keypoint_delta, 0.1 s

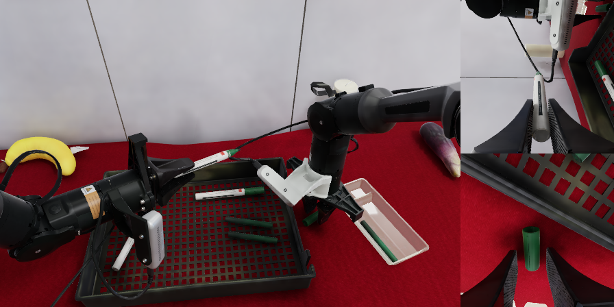R 149 548 413, 1 100 -3, -57 3 82, 26. L -81 397 385, 79 16 59, -7 98 -17, 13. Camera 570, -2 69 73, 100 3 0

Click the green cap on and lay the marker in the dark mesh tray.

R496509498503499497498500504 L500500500501487502499513498
